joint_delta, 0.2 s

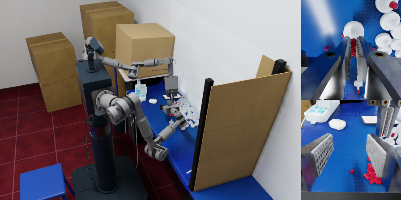R joints -73 94 86 -93 70 67 -62, 457 19 107, 17 89 -42, 98 -19 0, 44. L joints 16 100 -71 -48 -48 98 -127, 540 83 80, -6 -30 -95, 98 -19 0, 7. Camera -269 -1451 1275, 31 76 -56, 93 -38 0

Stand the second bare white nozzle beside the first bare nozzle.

R500500500500500500500501 L520508499399501558432493
